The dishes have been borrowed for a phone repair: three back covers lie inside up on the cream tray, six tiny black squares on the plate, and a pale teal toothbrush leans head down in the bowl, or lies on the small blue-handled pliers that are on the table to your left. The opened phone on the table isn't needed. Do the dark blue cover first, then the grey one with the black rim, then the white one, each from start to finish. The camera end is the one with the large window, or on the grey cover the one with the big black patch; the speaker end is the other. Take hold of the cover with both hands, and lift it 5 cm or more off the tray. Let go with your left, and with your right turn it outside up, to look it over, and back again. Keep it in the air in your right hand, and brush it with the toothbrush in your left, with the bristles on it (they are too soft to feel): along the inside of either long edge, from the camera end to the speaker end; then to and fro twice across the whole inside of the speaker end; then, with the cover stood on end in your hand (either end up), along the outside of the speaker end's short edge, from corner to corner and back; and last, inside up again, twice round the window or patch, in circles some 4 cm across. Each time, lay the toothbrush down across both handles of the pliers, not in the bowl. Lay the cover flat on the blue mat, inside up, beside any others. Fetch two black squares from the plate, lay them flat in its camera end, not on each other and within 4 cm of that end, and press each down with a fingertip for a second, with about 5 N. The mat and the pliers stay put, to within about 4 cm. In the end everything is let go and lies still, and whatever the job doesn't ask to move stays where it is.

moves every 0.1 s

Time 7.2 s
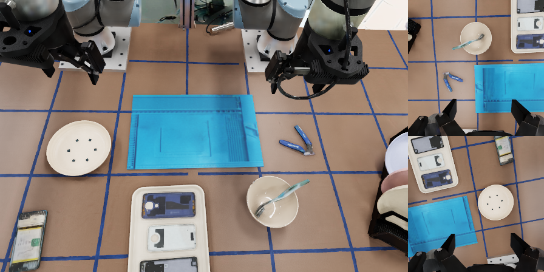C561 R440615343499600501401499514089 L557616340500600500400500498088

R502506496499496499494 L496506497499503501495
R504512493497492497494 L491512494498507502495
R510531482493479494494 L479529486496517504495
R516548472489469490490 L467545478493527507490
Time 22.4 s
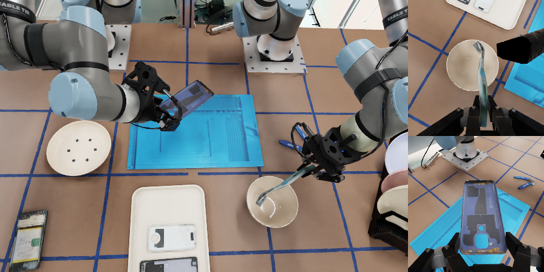C561 R489654352548577543567499426076 L576663315472596494451491587016

L443444570524482527490
L436449579527480530490
L432451583529479532490
L430453586531478532490
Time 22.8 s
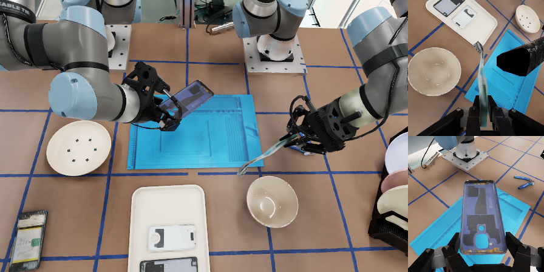C561 R489654352548577543567499426076 L560651332449586507445461574016

L429453586531478533490
L430457585530479531490
L431461584528479530490
L434471581525482526490
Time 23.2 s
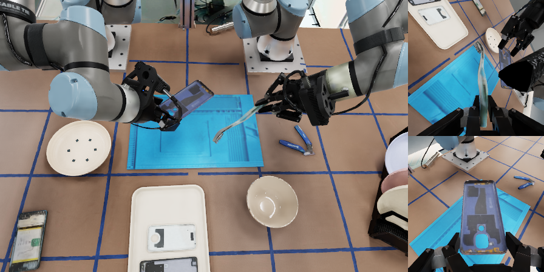C561 R489654352548577543567499426076 L543641352426566515449431551016

L436481579522484523490
L438491576518487520490
L439498575516488517490
L443503570513490515490
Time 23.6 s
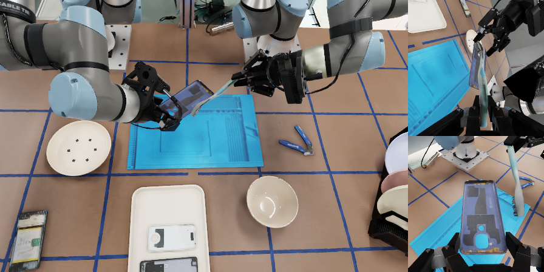C561 R489654352548577543567499426076 L527638370414549514458416533016

L447505565512491513490
L458505552509493510490
L468504540507495507490
L479503526504497505490
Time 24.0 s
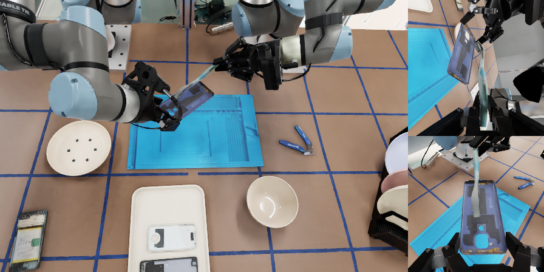C561 R489654352548577543567499426076 L516639383409539512464410523016

L488501516502498503490
L493501508
L497500504
L498500502
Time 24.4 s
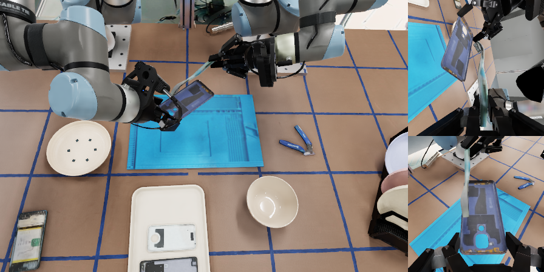C561 R489654352548577543567499426076 L513639385408538512465409522016

hold
hold
hold
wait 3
L487504488
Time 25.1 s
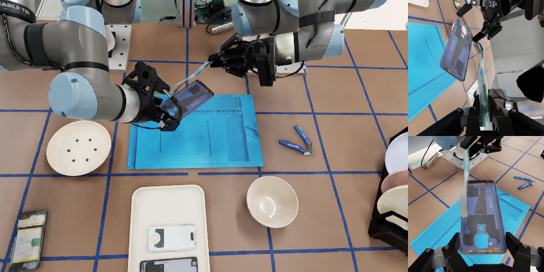C561 R489654352548577543567499426076 L513639386408537511466409522016

L474509477
L464515468
L457519462
L470517474
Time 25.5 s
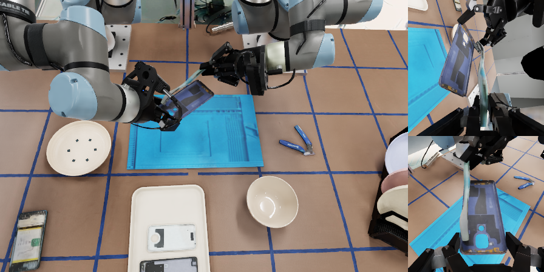C561 R489654352548577543567499426076 L506643379408538511465409522016

L484514487
L500510501
L511507510
L523507520
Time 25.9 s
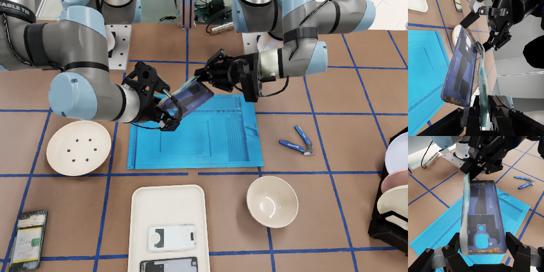C561 R489654352548577543567499426076 L504645378408537511466409522016

L531507526
L540505534
L546503539
L549500542
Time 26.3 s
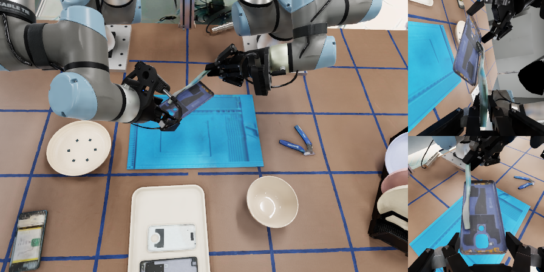C561 R489654352548577543567499426076 L513647385408538511465409522016

L550499543
L548499543
L546500541
L535498532
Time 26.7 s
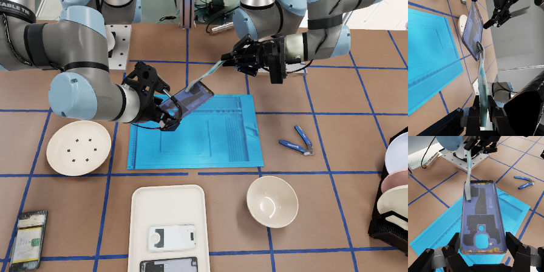C561 R489654352548577543567499426076 L524647395408538511465409522016

L525496523
L508488503
L495481486
L482482463
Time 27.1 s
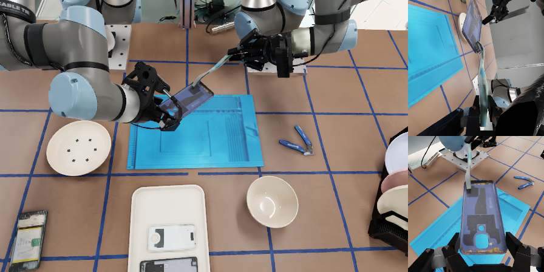C561 R489654352548577543567499426076 L528644398408538511465409522016

L472484445
L464493431
L459500422
L458503422
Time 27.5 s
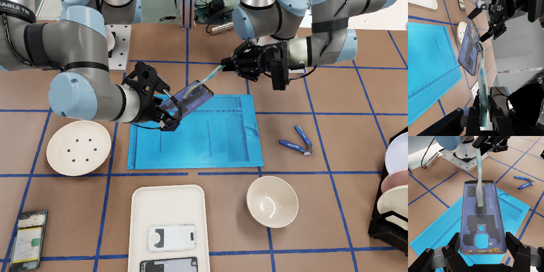C561 R489654352548577543567499426076 L521642383408538511465409522016

L459504425
L467506442
L475508458
L488510480
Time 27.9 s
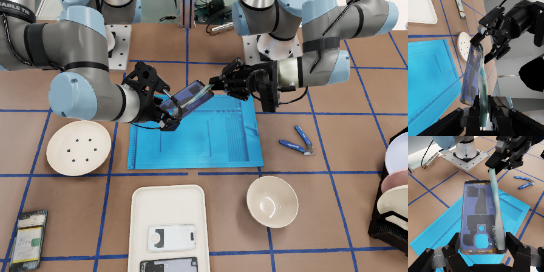C561 R489654352548577543567499426076 L513644368408538511465409522016

L499510498
L510509509
L519508517
L530507526
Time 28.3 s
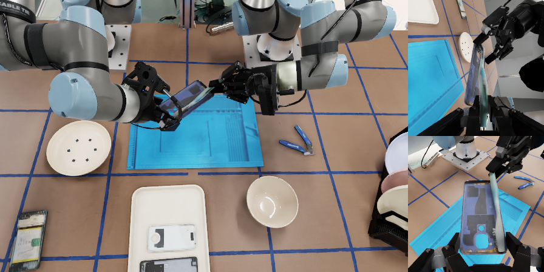C561 R489654352548577543567499426076 L515646368408537511466409522016

L538506532
L544503538
L548500541
L549499543
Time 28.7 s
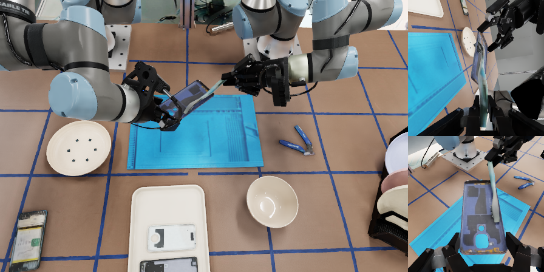C561 R489654352548577543567499426076 L524647377408538511465409522016

L550499543
L546499540
L542499537
L526499524
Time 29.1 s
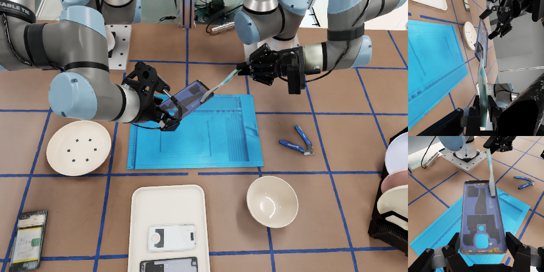C561 R489654352548577543567499426076 L535647387408538511465409522016

L512499512
L503500504
hold
hold
hold
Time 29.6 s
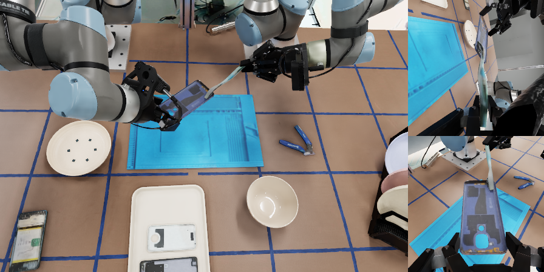C561 R489654352548577543567499426076 L537646389408538511465409522016

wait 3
L489500512
L477499525
L469499536
L464499544
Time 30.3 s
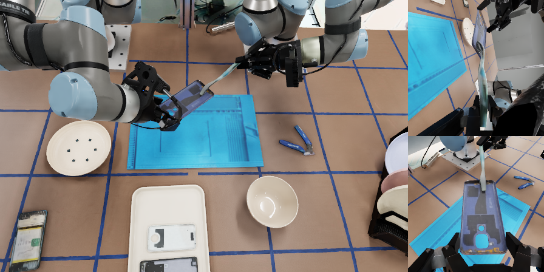C561 R489654352548577543567499426076 L532646393408537511466409522016

L473500533
L484500520
L505500495
L521500475
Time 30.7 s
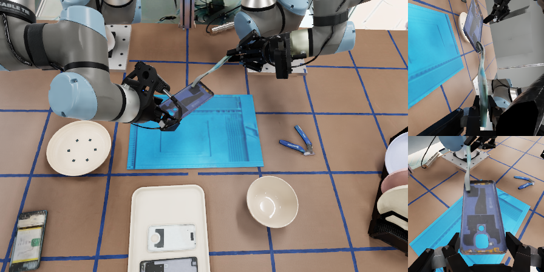C561 R489654352548577543567499426076 L528646398408537511466409522016

L532500462
L539500455
L529500467
L518500480
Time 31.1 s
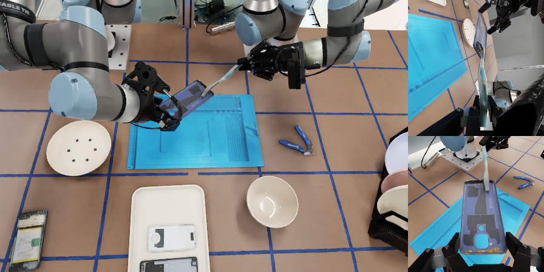C561 R489654352548577543567499426076 L536646390408537511466409521016

L497500505
L480500525
L469500538
L462500545
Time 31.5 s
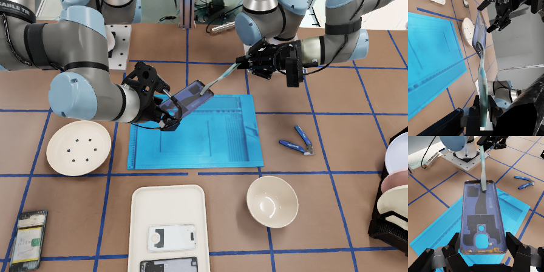C561 R489654352548577543567499426076 L533646393408537511466409522016

L472500534
L484500520
L505500495
L522500475
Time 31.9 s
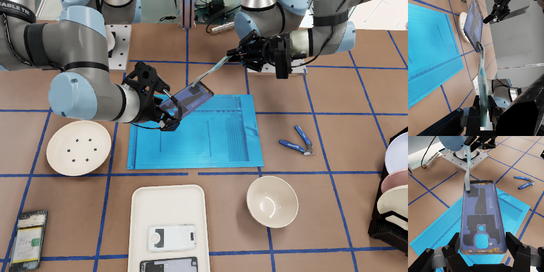C561 R489654352548577543567499426076 L528646398408537511466409522016

L532500463
L538500456
L528501467
L518503479
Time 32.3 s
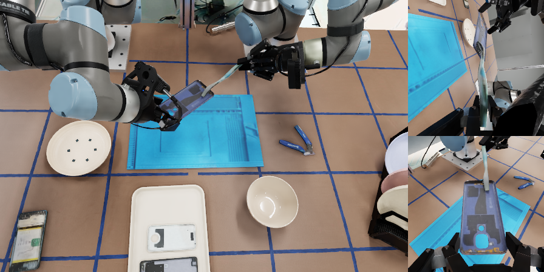C561 R489654352548577543567499426076 L536647390408537511466409521016

L506491493
L498480502
L497479504
L498482503
